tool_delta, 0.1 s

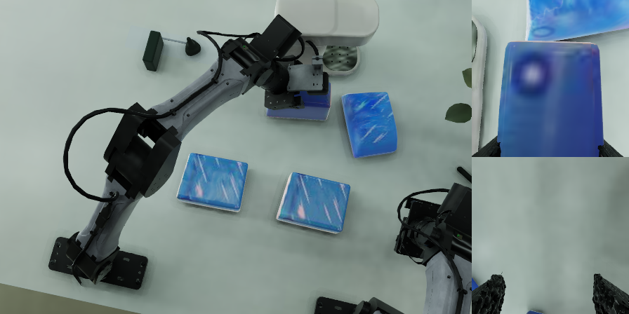R 351 1004 87, 2 96 27, -24 26 -94, 63. L 138 989 356, 59 81 -5, -7 -1 -100, 48. Camera 1072, 0 98 22, 100 0 0

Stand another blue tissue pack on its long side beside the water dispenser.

R500500500500500500499 L501499498501500500458
